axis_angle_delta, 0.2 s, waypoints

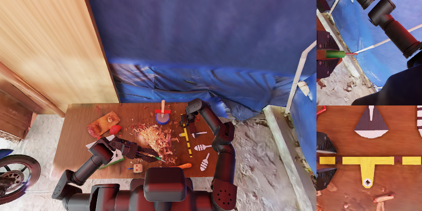R 511 -190 16, 5 0 -100, -13 99 0, 31. L 215 29 309, -22 -93 -29, -87 32 -38, 15. Camera 64 8 1268, 45 1 -90, -1 -100 -1

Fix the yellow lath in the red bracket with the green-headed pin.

right position: 0.0 0.0 -0.3; rotation: 0.93 0.34 0.11 0.5; gripper: 3.1
left position: 0.0 0.0 0.0; rotation: 0.26 0.15 -0.96 0.5; gripper: 0.0
